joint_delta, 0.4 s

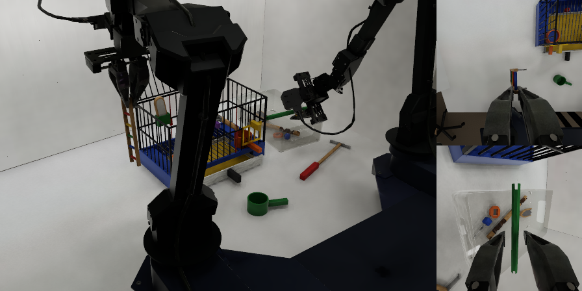R joints -3 11 54 -10 -21 -78, 392 -294 95, 72 5 -69, 69 -7 72, 31. L joints -10 -22 25 2 79 -11, 266 253 314, 14 0 -99, -1 -100 0, 6. Camera -485 553 668, 72 -48 -50, -56 -83 0

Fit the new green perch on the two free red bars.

R505507491514500492501 L500500500500500500494
